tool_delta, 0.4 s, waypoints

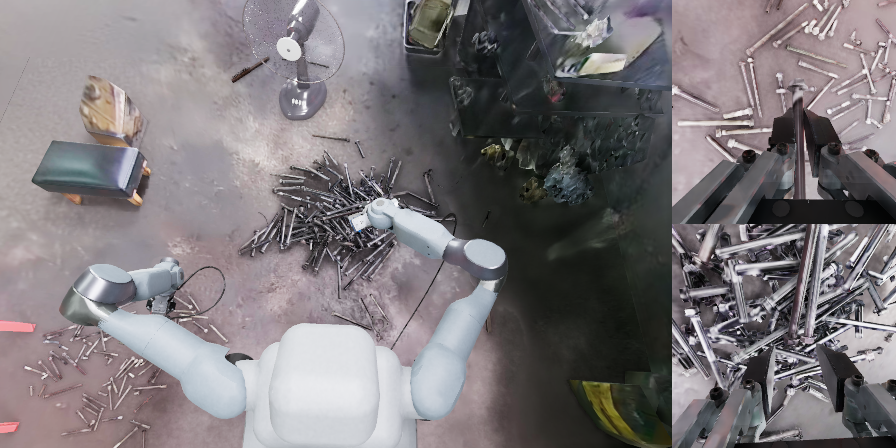R 98 1320 551, -14 91 39, -42 -41 81, 35. L -665 1353 151, -41 85 -32, -91 -42 4, 8. Camera 1564, -1 93 36, 100 1 0

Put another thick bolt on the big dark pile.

R616439521501512430502 L500500500500500500492
